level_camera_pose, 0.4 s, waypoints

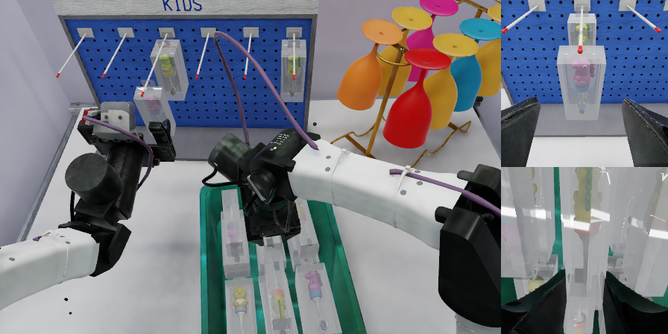R 10 629 374, -3 94 34, 99 -2 15, 29. L -217 493 534, 7 -20 98, 100 0 -7, 83. Camera 751, -3 76 65, 100 4 0
R503657343497594534599498515029 L446623383507480598600500493083

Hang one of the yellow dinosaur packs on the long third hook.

R497642346486590541598507520016 L448627369520492598596482479082
